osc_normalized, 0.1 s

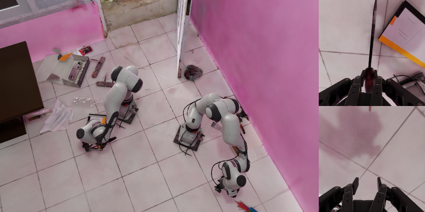R -377 -626 147, 3 25 -97, -99 16 1, 51. L -427 275 164, 24 -19 -95, 63 77 0, 26. Camera -909 -379 2214, 41 17 -90, 39 -92 1

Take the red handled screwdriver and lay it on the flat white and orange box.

[0.070, -0.042, -0.006, 0.005, 0.002, -0.002, -0.13, 0.016, 0.032, -0.007, 0.001, 0.000, 0.042, 1.00]
